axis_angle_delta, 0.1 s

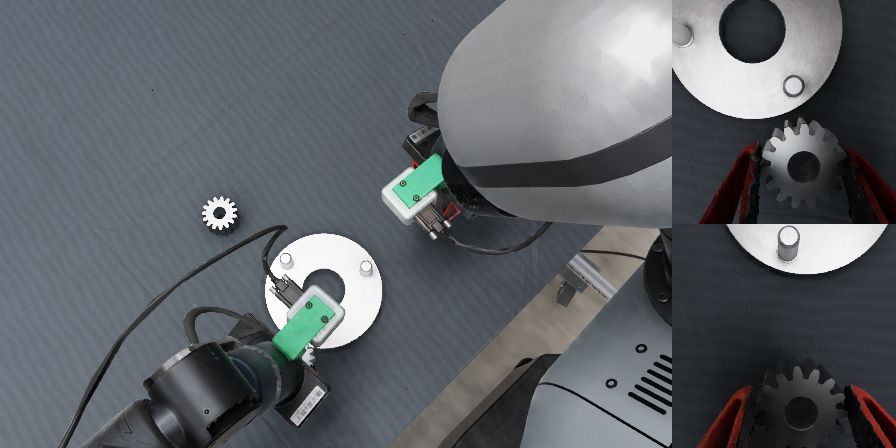R 237 -68 72, 3 34 -94, 100 -10 0, 42. L 218 162 64, 1 -34 -94, -100 -7 1, 42. Camera 122 193 805, 22 -22 -95, -70 -71 0

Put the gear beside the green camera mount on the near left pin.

right position: 0.0 0.0 0.0; gripper: 2.8
left position: 0.1 -0.4 0.0; rotation: -0.42 -0.91 -0.04 0.7; gripper: 2.8
